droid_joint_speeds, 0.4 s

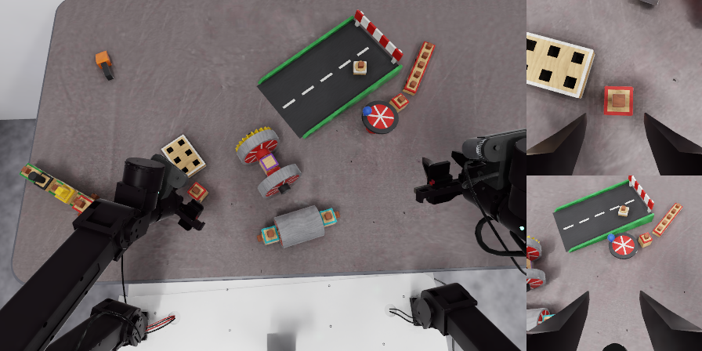R joints 10 51 66 -60 0 0, 244 -260 260, 68 12 -73, 17 -99 -1, 49. L joints -19 71 37 -28 8 19, 258 189 54, 37 -29 -88, -64 -77 -1, 56. Camera 76 32 765, 30 -1 -95, -5 -100 0

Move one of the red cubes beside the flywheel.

[0.00, 0.00, 0.00, 0.00, 0.00, 0.00, 0.47, -0.01, 0.00, 0.01, -0.01, -0.02, -0.02, 0.38]
